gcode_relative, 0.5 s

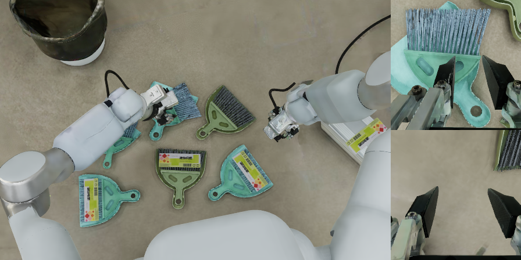R 391 -301 100, 9 9 -99, 91 41 12, 56. L 512 7 89, 15 -43 -89, -96 -28 -3, 28. Camera 88 22 1473, 25 -5 -97, -20 -98 0

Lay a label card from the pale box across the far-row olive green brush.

T1 G91 G1 X-41.2 Y-118.2 Z47.5 A1.4 B3.5 C1.9 S56.3
T2 G91 G1 X17.4 Y67.1 Z-4.0 A3.9 B2.6 C-6.0 S29.0
